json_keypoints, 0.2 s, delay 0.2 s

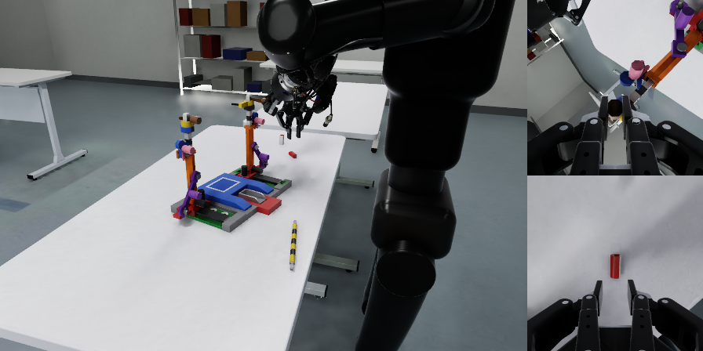R 391 -276 82, 0 0 -100, -72 -70 0, 31. L 390 -30 247, 60 -63 -49, 14 69 -71, 16. Camera 28 912 470, 34 -85 -40, -93 -37 0
{"right": {"points": [391.6, -275.8, 201.6, 409.7, -258.1, 81.6, 373.1, -293.8, 81.7]}, "left": {"points": [317.1, 45.0, 305.8, 392.1, -17.7, 233.9, 387.1, -42.5, 259.4]}}

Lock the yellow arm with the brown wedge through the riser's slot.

{"right": {"points": [391.6, -275.6, 201.6, 410.1, -257.7, 81.5, 372.7, -294.3, 81.7]}, "left": {"points": [317.2, 42.9, 307.0, 390.9, -25.6, 240.9, 388.1, -39.4, 255.1]}}
